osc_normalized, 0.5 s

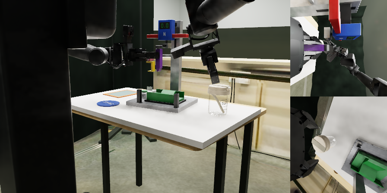R 333 -281 135, 33 -13 -93, 80 56 20, 101. L 272 -50 224, 17 -99 0, -99 -17 0, 24. Camera -553 -718 276, 73 65 -21, 67 -75 0

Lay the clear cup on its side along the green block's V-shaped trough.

[0.022, 0.009, -0.025, -0.222, 0.024, 0.020, -0.88, 0.086, 0.009, -0.010, 0.000, 0.000, 0.000, 0.83]
